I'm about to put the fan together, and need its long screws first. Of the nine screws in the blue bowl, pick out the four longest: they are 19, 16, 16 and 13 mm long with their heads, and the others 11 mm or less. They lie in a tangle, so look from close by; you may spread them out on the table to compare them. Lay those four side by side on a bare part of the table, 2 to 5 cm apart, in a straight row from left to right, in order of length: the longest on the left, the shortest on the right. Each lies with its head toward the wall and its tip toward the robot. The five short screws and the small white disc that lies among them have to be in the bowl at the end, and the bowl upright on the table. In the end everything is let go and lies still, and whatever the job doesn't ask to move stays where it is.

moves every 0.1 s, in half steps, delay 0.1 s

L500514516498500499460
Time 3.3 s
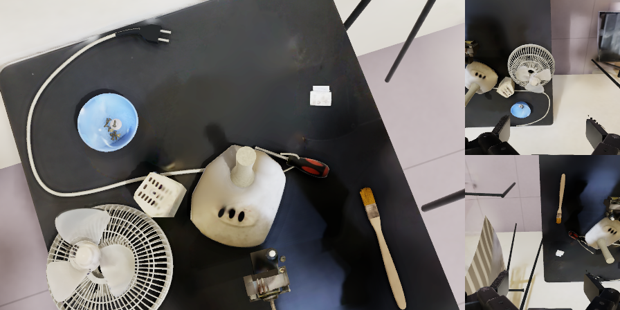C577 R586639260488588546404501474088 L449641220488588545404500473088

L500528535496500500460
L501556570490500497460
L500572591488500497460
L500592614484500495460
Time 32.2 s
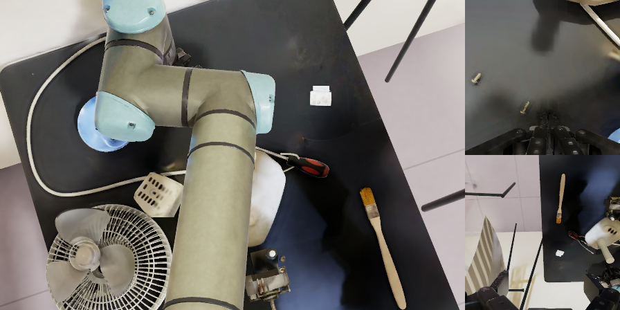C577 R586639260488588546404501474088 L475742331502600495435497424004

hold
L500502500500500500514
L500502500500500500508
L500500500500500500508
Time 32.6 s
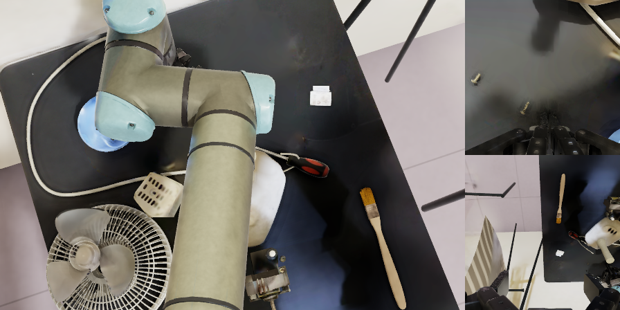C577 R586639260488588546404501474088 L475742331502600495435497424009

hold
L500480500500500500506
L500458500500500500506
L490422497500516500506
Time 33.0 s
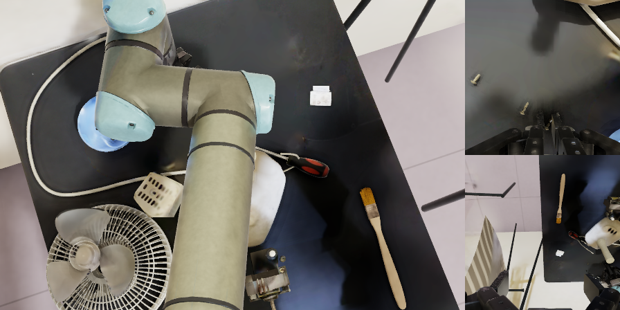C577 R586639260488588546404501474088 L475741331502600494435497424015

L483402493503532499500
L467426481504568498500
L457460475506590497500
L449490468506608497500
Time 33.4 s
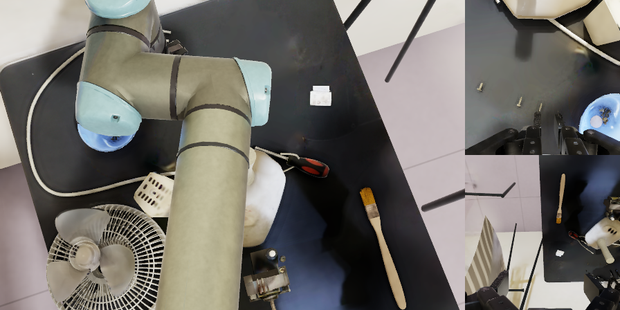C577 R586639260488588546404501474088 L473728330501600495422498437018

L449490468505606499500
L449498468505606499500
L448504470504606500500
L452510472505600499500
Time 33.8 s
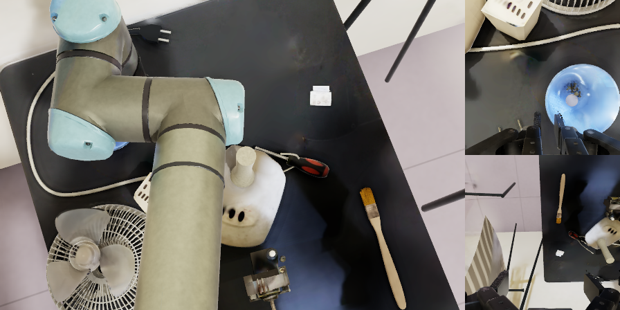C577 R586639260488588546404501474088 L462728323500600497400501509018

L456510472503592499500
L468508479503566499500
L478504487502548501500
L489498496502522501500
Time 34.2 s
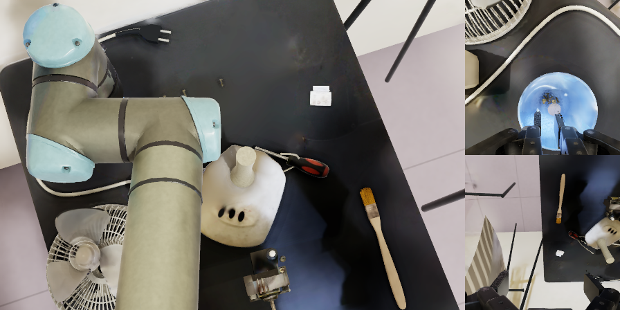C577 R586639260488588546404501474088 L455730318500600499418501558018

L494496499502508501500
L500494500
L500494500
L499494502
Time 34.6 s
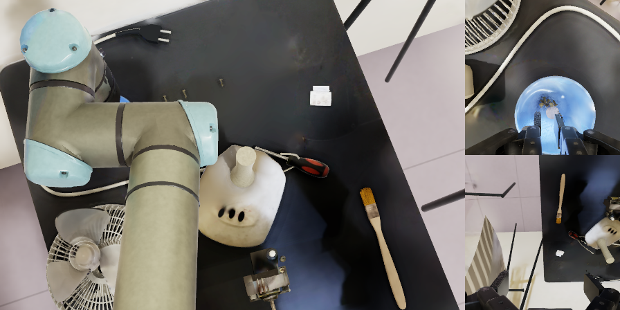C577 R586639260488588546404501474088 L454731317500600500422500563018

L499496502
L501496503
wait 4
L500518500500500500492
L500538500500502500492
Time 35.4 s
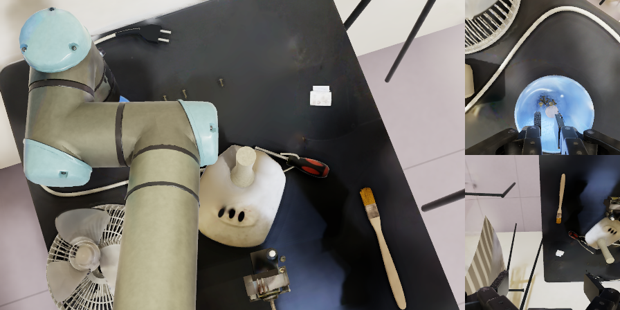C577 R586639260488588546404501474088 L454730318500600500422500563018

L500556500498502499492
L501558498
L501544498
L499532497
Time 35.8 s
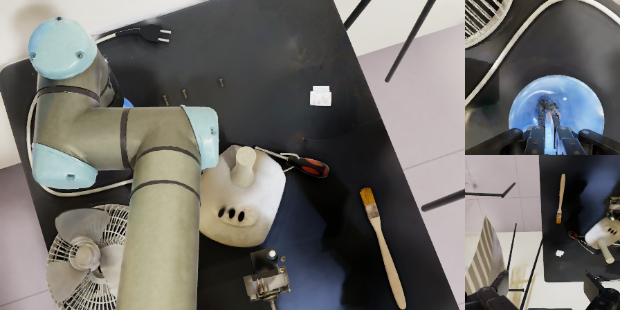C577 R586639260488588546404501474088 L454738318500600500423500563010

L499520497
L499518497
L499512497
L499510497
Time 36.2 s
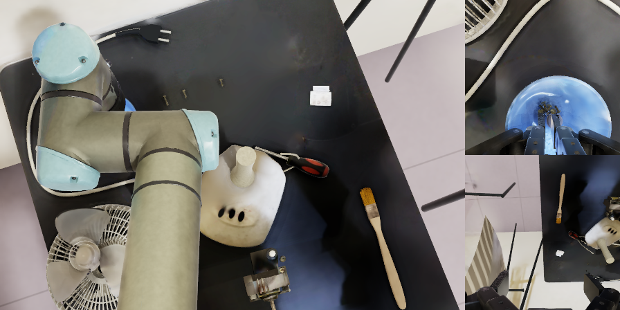C577 R586639260488588546404501474088 L454741318500600500423500563010

L499506497
L499506497
L498504499
hold
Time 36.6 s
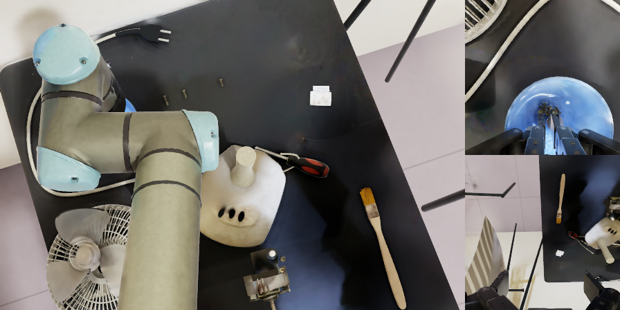C577 R586639260488588546404501474088 L454741318500600499423500563010

hold
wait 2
L500500500500500500491
L500500500500500500491
L500500500500500500491
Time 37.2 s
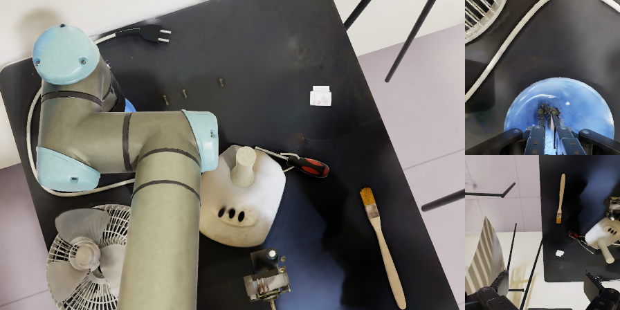C577 R586639260488588546404501474088 L454742318500600499423500563006

hold
L500490500
L500480500
L502456501
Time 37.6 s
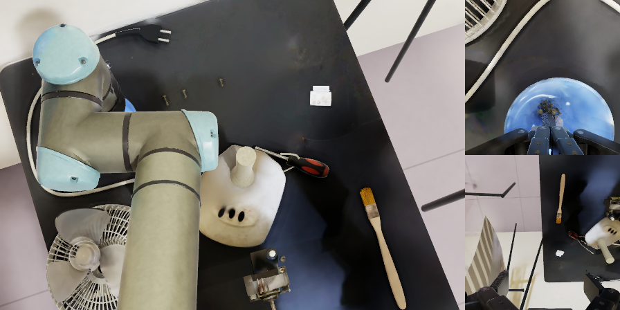C577 R586639260488588546404501474088 L454742318500600499423501563001

L502436504
L511436525
L520448544
L524468549
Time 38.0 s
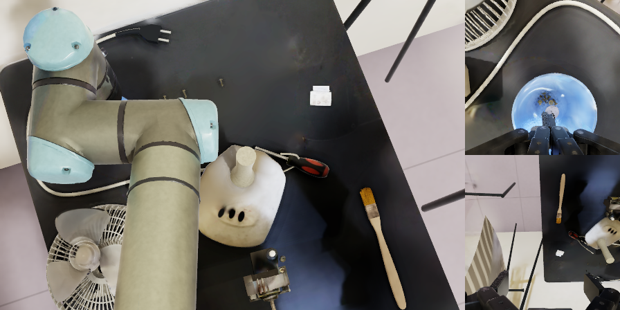C577 R586639260488588546404501474088 L455732320500600499423501563001

L520484537
L509496519
L504498509
hold
